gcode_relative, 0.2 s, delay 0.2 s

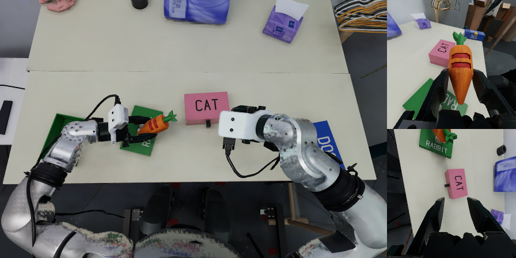R 323 -46 212, 32 43 -84, 92 8 39, 43. L 285 161 132, 35 -87 -34, -89 -43 17, 40. Camera 146 34 691, 27 2 -96, 19 -98 3

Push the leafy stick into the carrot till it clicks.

T1 G91 G1 X-0.6 Y-18.2 Z-2.1 A2.7 B0.8 C-5.8 S42.8
T2 G91 G1 X-7.9 Y25.0 Z-0.4 A1.9 B2.6 C5.1 S0.0
